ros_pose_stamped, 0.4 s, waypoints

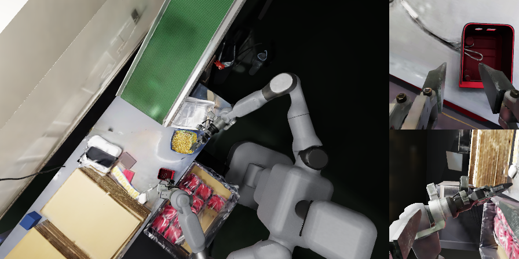R 504 -39 232, 42 90 10, 17 4 -98, 88. L 580 217 95, 41 7 -91, 16 -99 0, 37. Camera 499 -93 1322, 3 -6 -100, -93 -37 0
right_pose: {position: {x: 0.5039, y: -0.0390, z: 0.2320}, orientation: {x: -0.662, y: 0.098, z: -0.210, w: 0.713}}
right_gripper: {position: 0.0882}
left_pose: {position: {x: 0.5798, y: 0.2167, z: 0.0949}, orientation: {x: -0.974, y: -0.078, z: -0.211, w: 0.018}}
left_gripper: {position: 0.0367}

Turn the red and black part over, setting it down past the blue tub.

right_pose: {position: {x: 0.5042, y: -0.0387, z: 0.2322}, orientation: {x: -0.662, y: 0.098, z: -0.210, w: 0.713}}
left_pose: {position: {x: 0.5963, y: 0.2176, z: 0.0447}, orientation: {x: -0.976, y: -0.061, z: -0.210, w: 0.015}}
left_gripper: {position: 0.0365}
